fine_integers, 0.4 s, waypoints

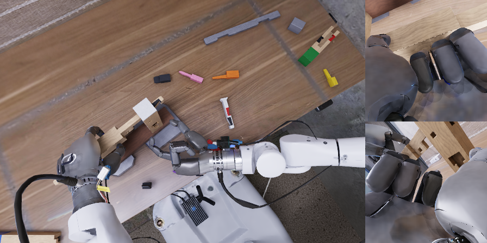R 509 -12 131, 99 17 4, 17 -98 -3, 62, tips -28 -128 240, -27 -197 240, -4 -138 138, 19 -142 130, 32 -145 124. L 543 115 189, 11 -23 -97, 90 43 0, 37, tips -50 144 230, -48 189 231, -18 138 131, 4 142 127, 22 145 123. Camera 386 2 768, 18 -11 -98, -54 -84 0
50909,-1197,13111,-20809,-1409,-21497,6166,-2798,-12805,24011,-2684,-19720,23976,-402,-13806,13842,1865,-14187,12996,3249,-14514,12391,54273,11527,18940,15565,24625,-2060,3707,-5016,14409,22975,-4841,18935,23068,-1840,13830,13060,431,14186,12703,2236,14458,12320

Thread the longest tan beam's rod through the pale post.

50851,-1218,13103,-20718,-1362,-21542,6396,-2792,-12829,24010,-2661,-19668,23970,-402,-13806,13842,1865,-14187,12996,3249,-14514,12391,54455,10245,18960,15540,24590,-1910,0,-5002,14422,22968,-4842,18941,23070,-1840,13830,13060,431,14186,12703,2234,14466,12312
